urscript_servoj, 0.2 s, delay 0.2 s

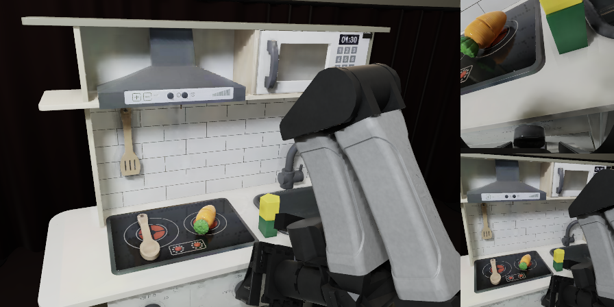R joints 16 126 7 88 2 29, 287 99 -66, 84 21 -50, -1 -91 -40, 57. Camera -153 330 412, 86 -34 -37, -36 -93 3
servoj([0.2815, 2.1961, 0.1289, 1.5434, 0.0347, 0.5039])
rq_move(59)

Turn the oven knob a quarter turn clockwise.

servoj([0.2175, 1.8046, 0.0910, 1.0976, -0.0429, 0.4158])
rq_move(60)
